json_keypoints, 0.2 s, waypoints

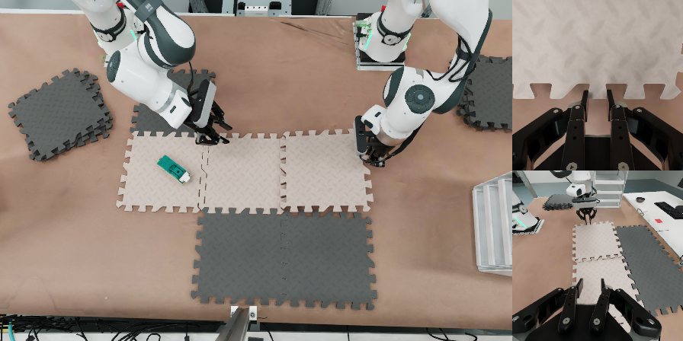R 477 -59 212, 10 64 -76, 99 -16 0, 42. L 485 412 64, 3 0 -100, -100 0 -3, 25. Camera 872 45 1041, -32 -2 -95, -2 100 -1
{"right": {"points": [465.0, -136.0, 303.8, 446.6, -54.4, 212.4, 507.8, -64.2, 212.4]}, "left": {"points": [481.0, 412.8, 183.8, 462.1, 412.4, 63.1, 507.4, 412.3, 64.6]}}

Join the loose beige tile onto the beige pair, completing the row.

{"right": {"points": [464.9, -135.9, 303.6, 446.4, -54.2, 212.2, 507.8, -64.0, 212.2]}, "left": {"points": [486.3, 417.1, 171.2, 479.7, 416.9, 51.0, 499.6, 417.0, 51.5]}}
